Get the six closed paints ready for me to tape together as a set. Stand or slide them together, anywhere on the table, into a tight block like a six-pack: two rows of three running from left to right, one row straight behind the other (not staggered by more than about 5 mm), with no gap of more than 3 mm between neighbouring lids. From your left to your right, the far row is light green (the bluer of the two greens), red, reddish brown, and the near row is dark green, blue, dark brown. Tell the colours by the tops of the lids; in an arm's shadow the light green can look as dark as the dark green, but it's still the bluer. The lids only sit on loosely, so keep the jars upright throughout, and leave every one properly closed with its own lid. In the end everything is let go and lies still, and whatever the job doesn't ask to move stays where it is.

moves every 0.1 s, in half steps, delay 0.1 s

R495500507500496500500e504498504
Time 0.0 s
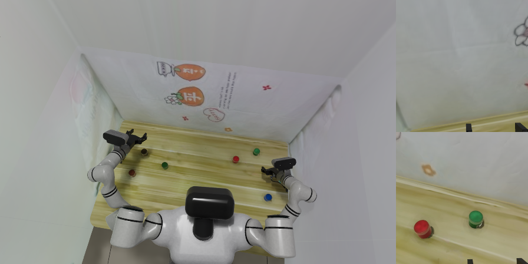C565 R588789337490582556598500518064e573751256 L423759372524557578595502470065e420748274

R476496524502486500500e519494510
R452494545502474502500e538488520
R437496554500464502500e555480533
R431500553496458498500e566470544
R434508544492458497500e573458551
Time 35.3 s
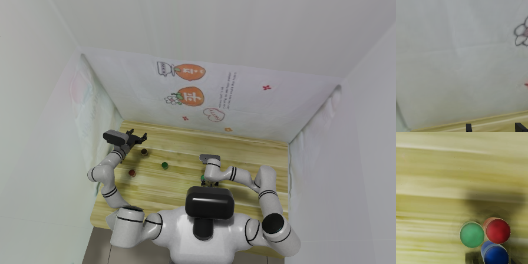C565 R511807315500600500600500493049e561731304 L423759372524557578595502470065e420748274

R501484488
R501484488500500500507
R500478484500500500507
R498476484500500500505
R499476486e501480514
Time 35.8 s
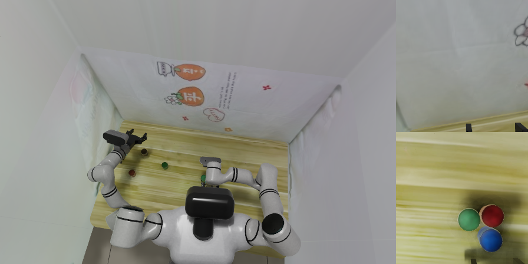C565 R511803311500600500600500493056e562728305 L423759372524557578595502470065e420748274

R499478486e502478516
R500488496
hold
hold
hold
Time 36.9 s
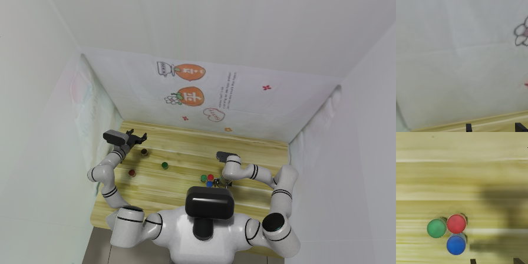C565 R533795315495600499599505484056e584724300 L423759372524557578595502470065e420748274

R667476484501516492500e620468414
R638480473501510490500e591466423
R588486476499506492500e553476449
R535494489e522490478
R506498497
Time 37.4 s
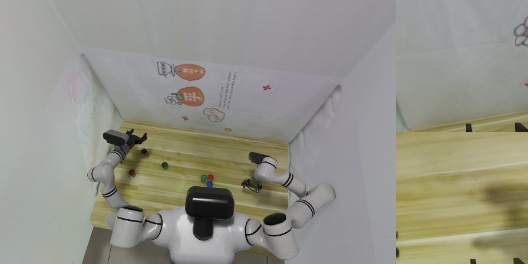C565 R561791311501600500597499476056e605718286 L423759372524557578595502470065e419748274

hold
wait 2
L508502501498502498500e496498502
L531510505494508497500e489494511
L561524508485516493500e480486522
L583536506477522492500e471478533
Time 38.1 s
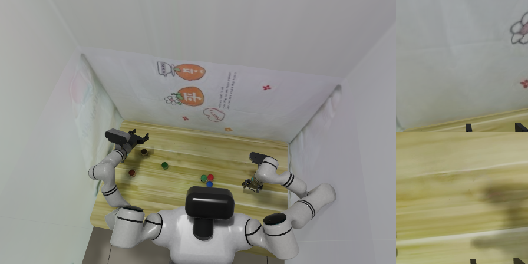C565 R561791311500600500597500476056e605718285 L429762373530561573594497465065e417746277

L590548497469524495500e464470540
L583564482462522498500e458462546
L561578468456518504500e459454550
L530586457451510513500e459448552
L495586450450502519500e461440554
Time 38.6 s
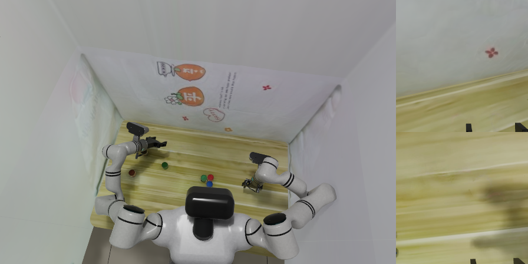C565 R561791311500600500597500476056e605718285 L447779367540580544587481455065e409738286

L457580448452494527500e465436552
L425568449457484532500e470436545
L404550457463480534500e476438540
L394532466469478533500e481442534
L399516473479478530500e485450528
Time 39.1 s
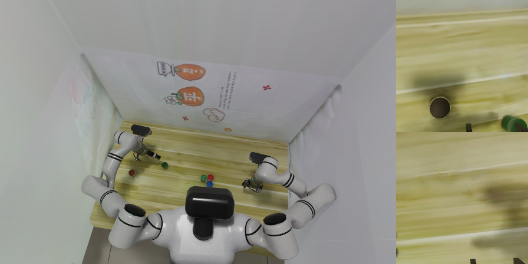C565 R561791311500600500597500476056e605718285 L432798353515599509596488474065e401723297

L420506483486482523500e490462517
L451500493493488515500e495476511
L482498500499496506500e498490504
hold
hold
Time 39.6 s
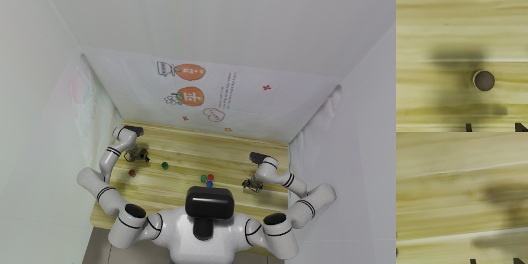C565 R561791311500600500597500476056e605718285 L418800349500600500599500486065e399716301

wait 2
L502500502500496498500e502500502
L506502503500486498500e505500506
L511504509500474500500e509500509
L515506513500466500500e513502513
L519508514500460498500e515502515
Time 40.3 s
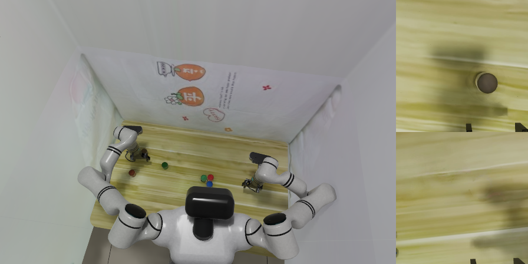C565 R561791311500600500597500476056e605718285 L420800351500600500600500504065e400716302

L520510516500454500500e518502516
L522510516500450500500e520502518
L524508516500450500500e520502518
L520508516500452500500e520500516
L518508516500458500500e519500514
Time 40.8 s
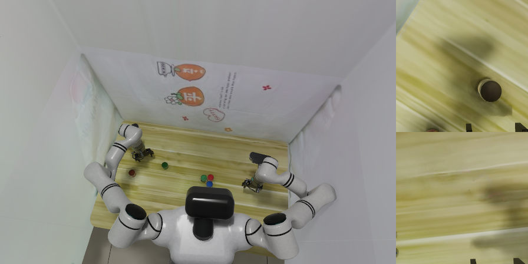C565 R561791311500600500597500476056e605718285 L424802355500600500587500549065e405716306

L515508513500464500500e517500512
L513506509500472500500e513500509
L509502505500484500500e509500505
L504500502e504502502
hold
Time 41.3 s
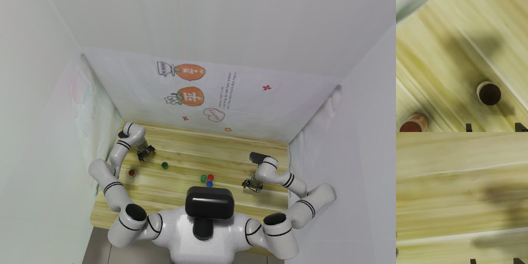C565 R561791311500600500597500476056e605718285 L427804357500600500575500566065e408716309

hold
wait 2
L493508509
L484516520
L475528535500500500494
L470538543500500500494
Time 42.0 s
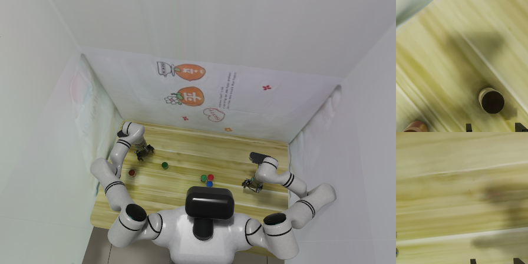C565 R561791311500600500597500476056e605718285 L423806360500600500575500566064e410716310

L483526530502500500490
L500512518502500498488
L497512514500500498490
L499508510500500500488
L509500505502500500488
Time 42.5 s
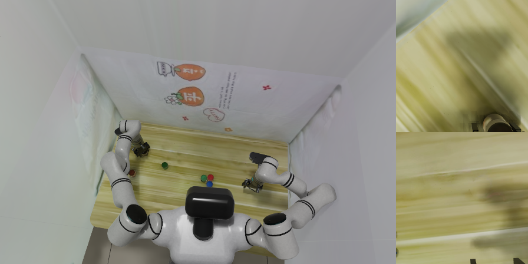C565 R561791311500600500597500476056e605718285 L419812365500600499575501567045e418716315

L504498502502500500488
L496500498500500500488
L494502499500500500488
L498500500500500500488
L498500500500500500494
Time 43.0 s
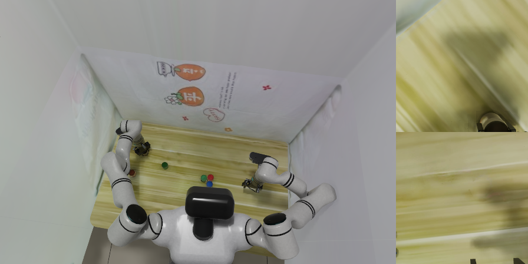C565 R561791311500600500597500476056e605718285 L420812366500600500575500566035e418716315

L498500500500500500494
L505498485500498500494
L513494473500496500504
L520498452
L524502439498496502500
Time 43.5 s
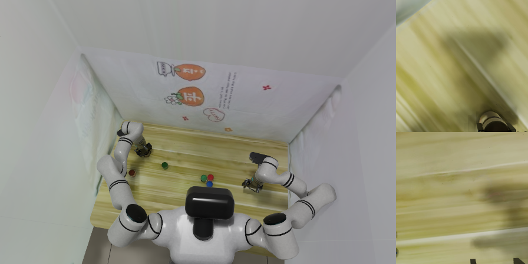C565 R561791311500600500597500476056e605718285 L423811362501600501574499568035e413718312

L528504435498496502500
L526502437498496502500
L528502437498496500500
L530504437500496500500
L532504439500494500500
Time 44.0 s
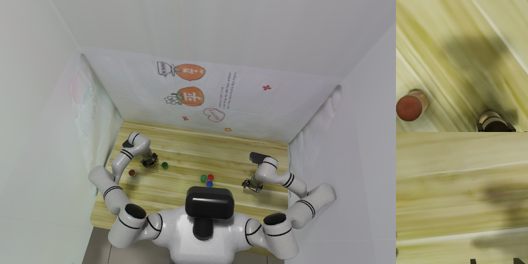C565 R561791311500600500597500476056e605718285 L433811346500600501570499572035e406723302

L534502438
L543502444498496500500
L547504449498496500500
L559502460500496500500
L563502466
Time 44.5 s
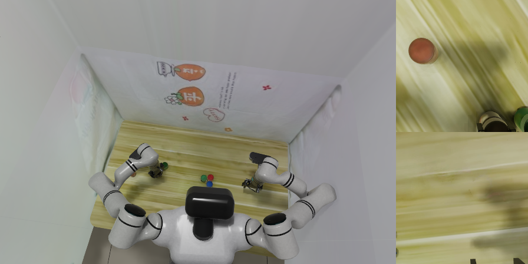C565 R561791311500600500597500476056e605718285 L445811332500600500565500576035e406728298

L565500470500498500500
L568500471500496500500
L570500471500496500500
L570500471
L568500471500498498500
